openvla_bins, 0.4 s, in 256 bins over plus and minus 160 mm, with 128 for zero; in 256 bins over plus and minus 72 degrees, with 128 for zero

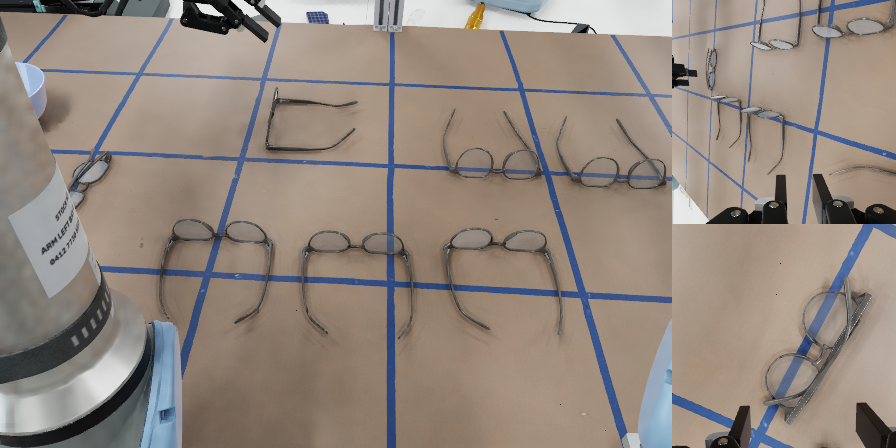R 561 -71 765, -1 70 72, -92 28 -29, 72. L -88 -252 699, 73 49 47, -68 56 48, 20. Camera 572, 1 -70 -72

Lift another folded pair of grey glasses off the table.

130 153 154 128 129 128 209 128 128 128 128 128 128 59
